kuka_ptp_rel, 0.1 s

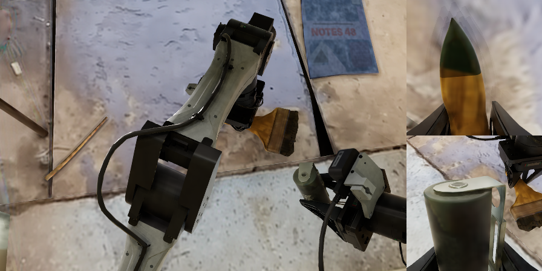R joints -28 57 40 -58 -53 -71, 215 -153 180, 52 63 -58, 77 -64 -1, 44. L joints -31 148 135 -77 7 -91, 416 -82 41, -6 -9 -99, 87 -49 -1, 33. Camera 99 34 707, 40 -4 -92, -11 -99 0

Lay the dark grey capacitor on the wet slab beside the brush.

R: GRIP(0.0)
L: PTP_REL {A1 0.03, A2 0.64, A3 0.62, A4 0.06, A5 -0.22, A6 -0.07}
L: GRIP(0.0)
